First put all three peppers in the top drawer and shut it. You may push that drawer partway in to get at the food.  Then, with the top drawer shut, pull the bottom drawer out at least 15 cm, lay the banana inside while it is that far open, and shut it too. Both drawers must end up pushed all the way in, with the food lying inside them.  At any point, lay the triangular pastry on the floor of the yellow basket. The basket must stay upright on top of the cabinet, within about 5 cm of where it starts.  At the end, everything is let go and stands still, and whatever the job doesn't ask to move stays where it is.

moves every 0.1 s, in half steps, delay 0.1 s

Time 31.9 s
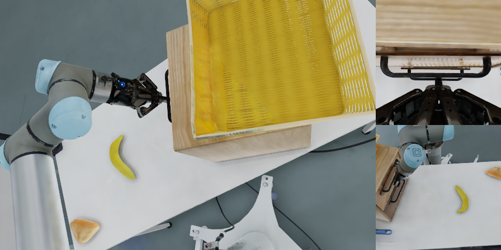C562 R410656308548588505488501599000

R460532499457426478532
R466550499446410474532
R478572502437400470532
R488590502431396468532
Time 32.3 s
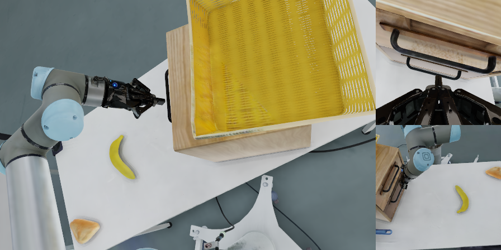C562 R405658308553585506463517591007

R499602502427394468518
R507610503423394466500
R517614505421396466500
R526614506417398466500
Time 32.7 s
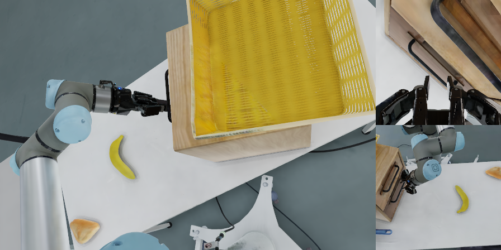C562 R404669308561579507433547558032

R530602506422408468500
R533588505426418470500
R537574504444440477500
R539564505461460484500
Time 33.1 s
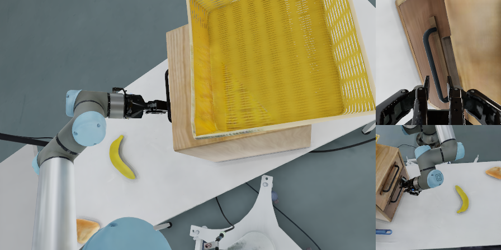C562 R408681309568573508427568511032

R541556506478478491500
R542550504489488495500
R531536504494494498500
R523526503
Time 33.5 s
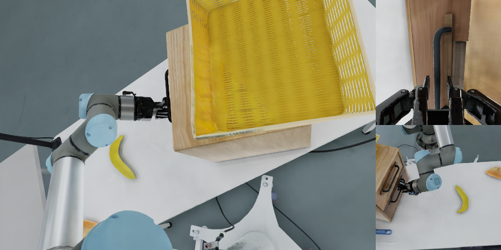C562 R412687309571570508430571493032

R513516501
R508510501
R504506500
R502506501
